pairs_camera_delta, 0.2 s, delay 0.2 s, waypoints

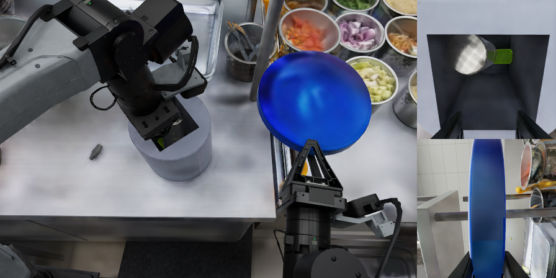R 147 19 461, 15 -91 39, -3 39 92, 24. L -91 -30 555, 8 34 94, 59 74 -32, 42. Camera 667, 0 -41 -91

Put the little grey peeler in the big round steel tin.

R: position x=+0 y=+0 z=+0 rotation rx=+0.1 ry=-0.2 rz=+0.1 grip=-11 | L: position x=-43 y=+4 z=-19 rotation rx=+2.9 ry=+1.8 rz=-3.0 grip=-4
